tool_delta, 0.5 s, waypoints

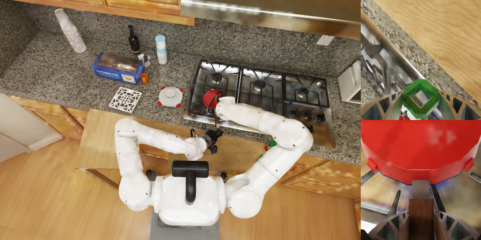R 206 1058 604, -1 90 43, 100 -1 4, 22. L 204 1056 487, 54 61 58, -71 70 -6, 34. Camera 1102, -1 88 47, 100 1 0

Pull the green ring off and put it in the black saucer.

R500502500500500500525 L508502460480518469466
